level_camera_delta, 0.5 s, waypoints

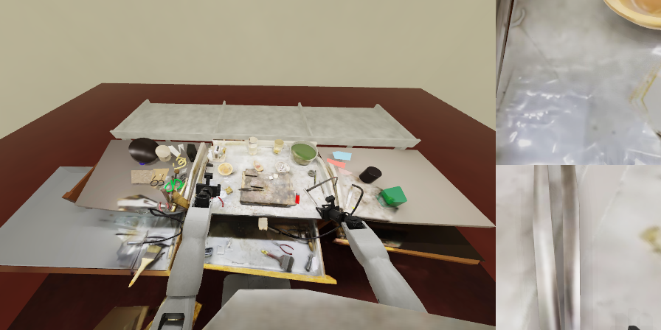R 446 834 340, -25 68 69, 95 2 32, 44. L -233 734 437, -10 63 77, 99 16 0, 89. Base. Camera 1114, 0 77 63, 100 0 0

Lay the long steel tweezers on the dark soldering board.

R497502499500499500456 L500500500500500500499 B500500500
